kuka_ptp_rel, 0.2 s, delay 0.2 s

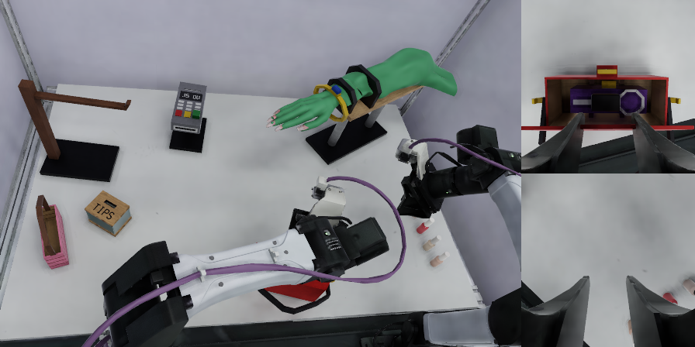R joints -11 79 77 -71 -29 -56, 275 -298 193, 35 44 -83, 77 -64 -1, 35. L joints -74 99 88 -53 -35 -50, 186 -51 171, 67 -17 -72, -27 -96 -1, 46. Camera -118 200 859, 56 -21 -80, -11 -98 18

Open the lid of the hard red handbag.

R: GRIP(34.7)
L: PTP_REL {A1 -4.02, A2 -2.04, A3 -6.02, A4 6.40, A5 -7.67, A6 0.35}
L: GRIP(0.7)
